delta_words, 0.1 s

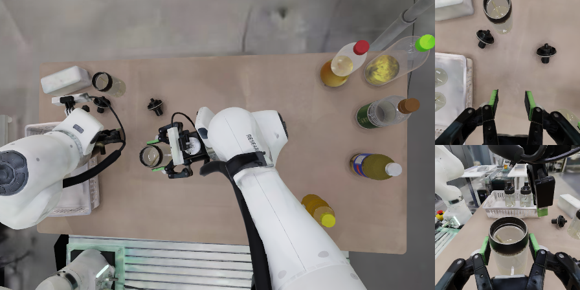R -264 687 -21, -95 24 -21, -21 0 98, 62. L -393 695 40, -6 97 23, 99 3 14, 45. Camera 852, -14 99 1, 99 14 0

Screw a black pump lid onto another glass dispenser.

R right 2 up 3 near 17 tipaway 0 close 40 L right 10 down 8 away 13 tipaway 1 ccw 2
